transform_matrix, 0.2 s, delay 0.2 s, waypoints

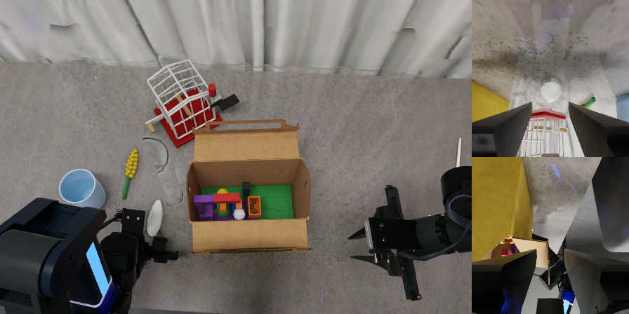R 242 -193 241, -3 70 -71, -100 -5 0, 29. L 300 211 43, 68 -7 -73, 9 100 -1, 46. Camera 138 -3 873, 39 2 -92, 2 -100 -2
right matrix: 0.038 -0.999 -0.032 0.242 -0.709 -0.049 0.704 -0.193 -0.705 -0.004 -0.710 0.241; gripper: 0.029
left matrix: -0.727 0.092 0.681 0.300 0.062 0.996 -0.069 0.211 -0.684 -0.008 -0.729 0.043; gripper: 0.046

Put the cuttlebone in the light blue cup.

right matrix: 0.032 -0.999 -0.032 0.242 -0.704 -0.045 0.709 -0.193 -0.709 0.000 -0.705 0.241
left matrix: -0.726 0.096 0.681 0.306 0.064 0.995 -0.072 0.211 -0.685 -0.009 -0.729 0.024
